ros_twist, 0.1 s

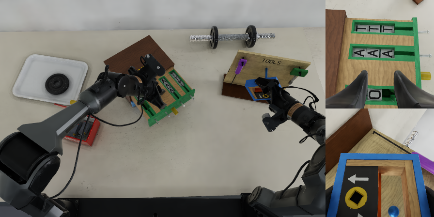R 360 -361 137, 79 31 -52, 28 57 77, 88. L 366 -3 156, 34 -48 -81, -81 -59 1, 31. Camera -1 -4 865, 38 -2 -92, -3 -100 1

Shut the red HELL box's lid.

right_twist: {linear: {x: 0.038, y: -0.008, z: -0.003}, angular: {x: 0.00, y: 0.00, z: 0.00}}
right_gripper: {position: 0.076}
left_twist: {linear: {x: -0.021, y: 0.128, z: 0.030}, angular: {x: 0.13, y: 0.14, z: 0.18}}
left_gripper: {position: 0.030}
